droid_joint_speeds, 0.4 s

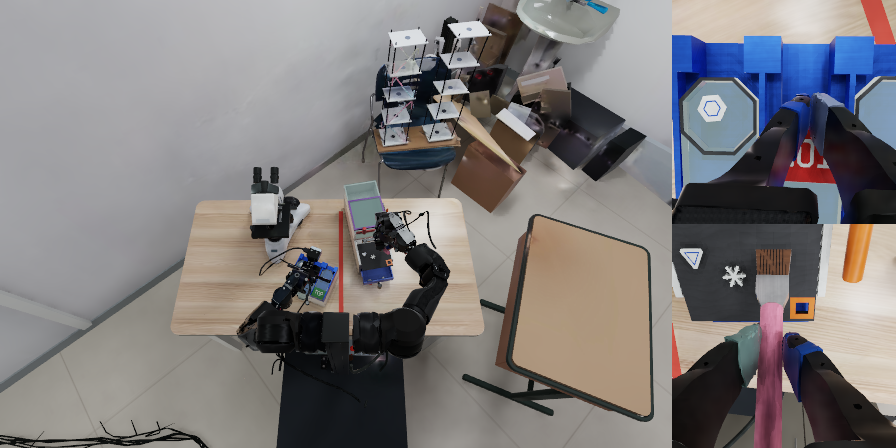R joints 67 32 -68 66 69 -22 -81, 353 -155 192, -1 0 -100, 17 -98 0, 13. L joints -15 -31 38 97 -31 16 51, 305 100 107, 51 -21 -84, -39 -92 0, 0. Camera -167 -11 1354, 47 2 -88, 1 -100 -2

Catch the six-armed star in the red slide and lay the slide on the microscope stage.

[0.00, 0.00, 0.00, 0.00, 0.00, 0.00, 0.00, 1.00, 0.06, -0.05, -0.02, 0.07, -0.01, 0.01, -0.01, 1.00]
